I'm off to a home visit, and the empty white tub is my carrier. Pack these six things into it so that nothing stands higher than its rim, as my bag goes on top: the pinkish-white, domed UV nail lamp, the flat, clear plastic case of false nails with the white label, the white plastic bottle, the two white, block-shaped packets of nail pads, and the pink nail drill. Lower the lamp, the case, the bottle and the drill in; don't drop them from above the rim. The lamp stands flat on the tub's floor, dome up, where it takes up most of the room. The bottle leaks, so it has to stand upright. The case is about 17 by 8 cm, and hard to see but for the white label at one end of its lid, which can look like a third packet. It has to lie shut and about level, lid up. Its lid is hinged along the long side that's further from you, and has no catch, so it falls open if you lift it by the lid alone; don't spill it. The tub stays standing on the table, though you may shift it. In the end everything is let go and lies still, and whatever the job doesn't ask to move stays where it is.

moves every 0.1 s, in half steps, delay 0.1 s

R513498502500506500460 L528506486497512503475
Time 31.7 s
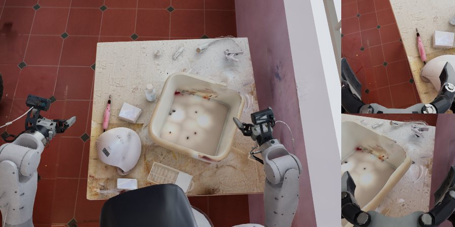C569 R575750348472526592596500529126e589770220 L402737342515556582598505479126e382748228

R525494505503512500460 L553514473494522508475
R525492505503512500460 L553514473494522508485e471468482
R526492506501512502460 L556516473492524509500e463458482
R532490507503514500460 L559520467491528511500
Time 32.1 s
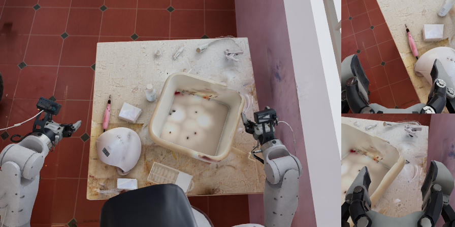C569 R579750348479526594597499522077e588770220 L411739338523559577594508466102e380745226

R526492506503512500471 L550516472494524508500
R525492505503512500487 L550514472492522509500e473462497
R531490505504514502500 L560516469491528511500e464448502
R525490505503512503500 L547514475494522508500
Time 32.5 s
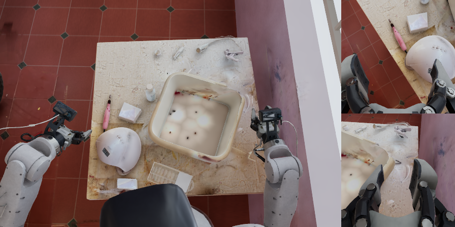C569 R584749349486525596599499515041e587771221 L420742333531564570587511452102e375740226

R526492506501512502500 L547514475494522508500
R532492507503516500500 L559516470492530509500e476458518
R524494506503512500500 L546512476494524508500e476454515
R507496502 L543512476492522509500
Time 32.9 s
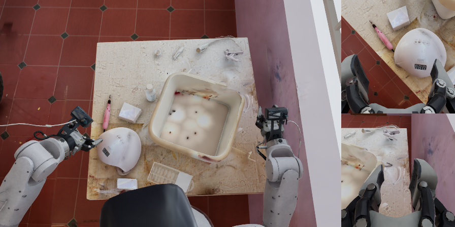C569 R591747351497523597600499504041e586771222 L432745327540570559574513435102e370732228

L558514469492528509500
L544510478495522507500
L546512476494524508500e491472532
L556514470491530511500e495472546
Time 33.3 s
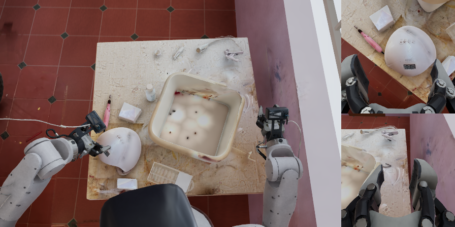C569 R592747351498523597600499503041e586772222 L442747322545575549562513423102e369728234

L540510479494522508500
L541510480494522508500
L556516473492528509500
L547508481494522505500e504486541
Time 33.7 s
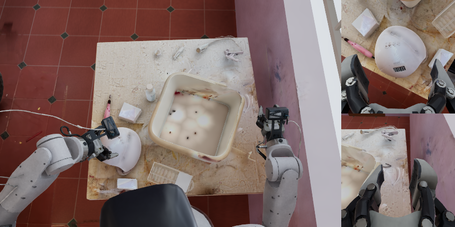C569 R592747351498523597600499502041e586772222 L451750317547581536546513412102e369725242

L545508479494522505500e505480543
L549514474492526512500
L544512478494522508500
L545510479494522505500e517490547
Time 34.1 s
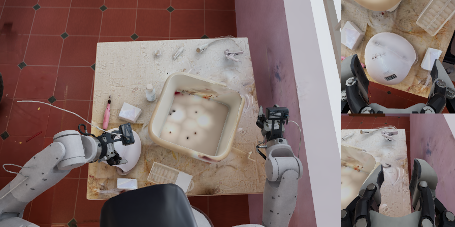C569 R592747351498523597600499502041e586772222 L461752312548585524530510405102e373725252

L553514473492528509500e524486558
L543510479495522507500
L545510479494522505500
L555514471491528511500e538488562
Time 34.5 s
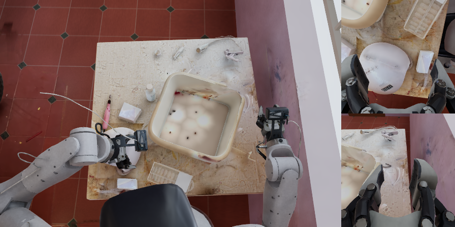C569 R592747351498523597600499502041e586772222 L470754307546588513514507401102e378725262

L548510477494524508500e527476553
L543512479495522510500
L553516473492526509500
L549512474494522505500e538480547
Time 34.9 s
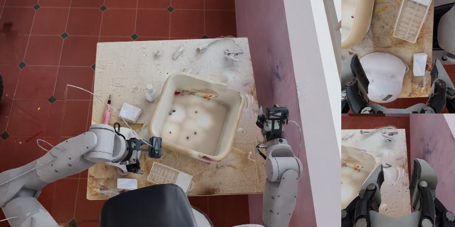C569 R592747351498523597600499502041e586772222 L480757302542591500496502400102e385723272

L546512476492522507500e538468547
L551514474494526511500
L548512477494522508500
L547520475495522507500
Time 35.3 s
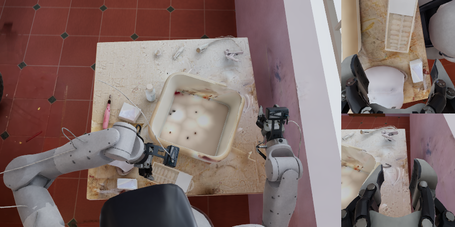C569 R592747351498523597600499502041e586772222 L490759296537592489479497402102e395720282

L553528475497524505500e552472539
L551528474495522504500e548462537
L525546492504512499500
L511566498511504491500
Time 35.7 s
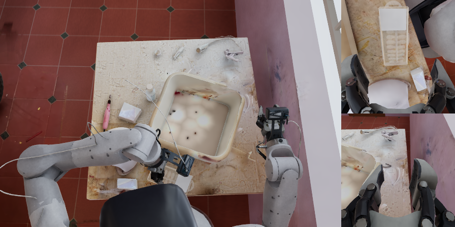C569 R592747351498523597600499502041e586772222 L500764292533593483465495406102e403717288

L503572492506502489500
L501550489502502493500e482504489
L501540492500502494500e486492496
L497540500
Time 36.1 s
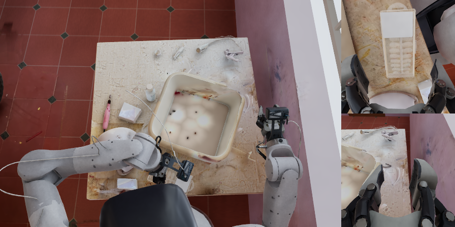C569 R592747351498523597600499502041e586772222 L502776292539591487464502407102e401722285

L497538497502500499500
L499532498
L497526497
L499522498499500498500
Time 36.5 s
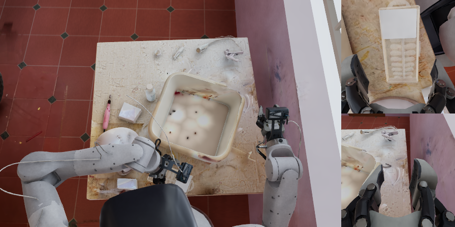C569 R592747351498523597600499502041e586772222 L502782292540591489463505407102e400724284

L499518498
L497516500
L499514498502500499500
L499514498
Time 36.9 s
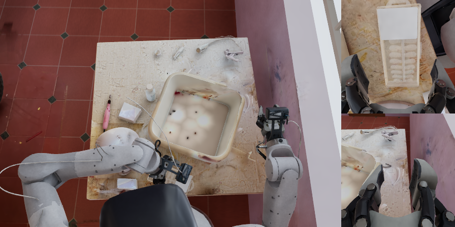C569 R592747351498523597600499502041e586772222 L502785292541591489463506407102e400725283

L499514496
L499508498
L499504498
hold
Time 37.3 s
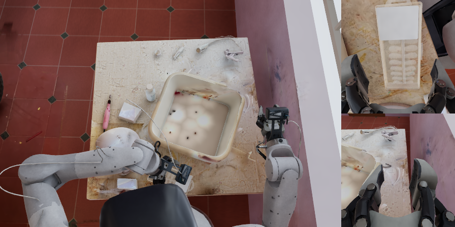C569 R592747351498523597600499502041e586772222 L502787292541591490463506407102e400726283

hold
L500508500
L500512500500498503500
L499514498
L500514497501498504500
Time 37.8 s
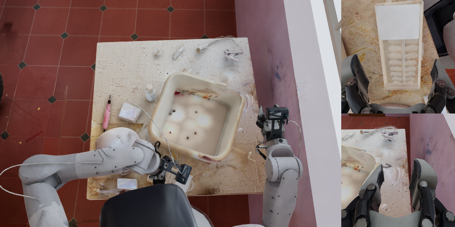C569 R592747351498523597600499502041e586772222 L502788292541591490464506407102e400727283

L499516498
L502514499501498504500
L500514500
L502514499501500504500
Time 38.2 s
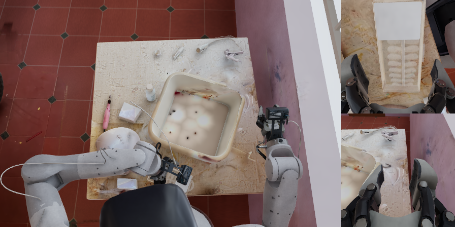C569 R592747351498523597600499502041e586772222 L502791292538592492465506406102e401728283

L499516498
L500514497501498504500
L500514497
L502514499501498504500
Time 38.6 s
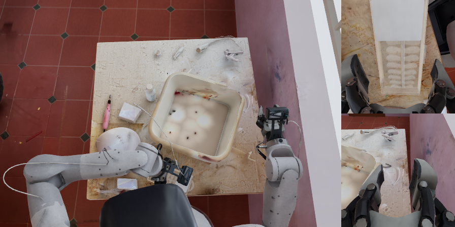C569 R592747351498523597600499502041e586772222 L502793292536593493466506406102e402729283

L500514500
L502514499
L499514498
L500514497
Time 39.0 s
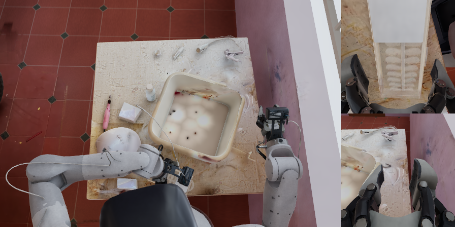C569 R592747351498523597600499502041e586772222 L502796292535594494466506406102e403730283

L500514500
L500514500
L500514497
L500514497
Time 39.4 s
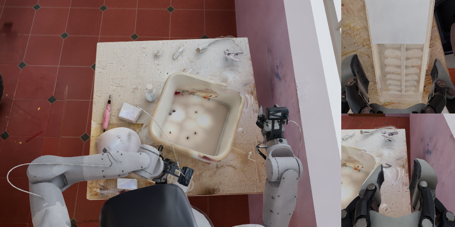C569 R592747351498523597600499502041e586772222 L502798293535594494467506406102e403731283

L500514497
L502514499
L500514497
L500510497
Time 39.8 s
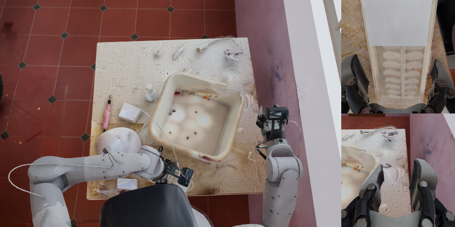C569 R592747351498523597600499502041e586772222 L502801292535594494467506406102e404732282

L500512497
L502514499
L500510497
L502510499
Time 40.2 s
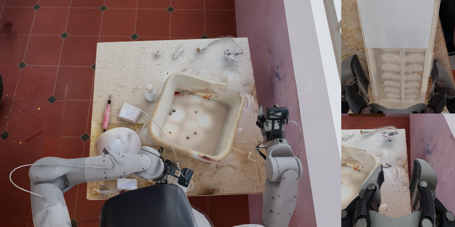C569 R592747351498523597600499502041e586772222 L502803292535594494467506406102e404733282

L500500500
L500500500
hold
hold
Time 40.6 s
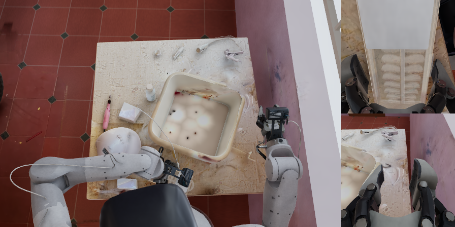C569 R592747351498523597600499502041e586772222 L502803292535593493466506406103e404733282

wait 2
L500498500502500499493
L500494500502500499493
L500494500500500500473
L498496501500500500476
